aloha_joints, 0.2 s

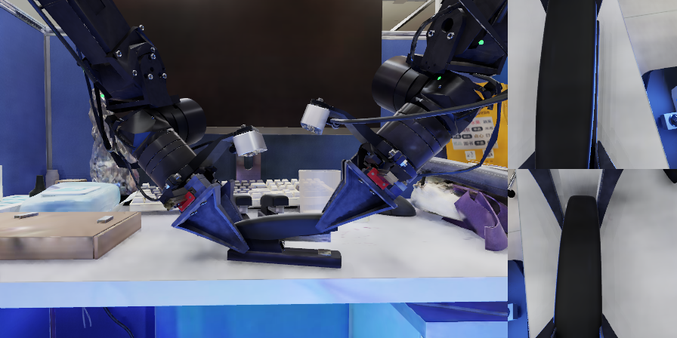R joints 17 102 58 -18 -38 -53, 331 -82 47, 12 69 -72, 98 -18 -1, 27. L joints -26 122 82 -34 40 68, 345 11 21, -12 -69 -72, -99 16 0, 30. Camera -32 -5 117, 100 1 -4, 1 -100 0
[-0.452, 2.122, 1.433, -0.588, 0.690, 1.189, 0.35, 0.303, 1.784, 1.011, -0.322, -0.667, -0.921, 0.31]

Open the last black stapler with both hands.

[-0.450, 2.124, 1.436, -0.593, 0.692, 1.192, 0.17, 0.286, 1.755, 0.974, -0.224, -0.781, -0.878, 0.25]
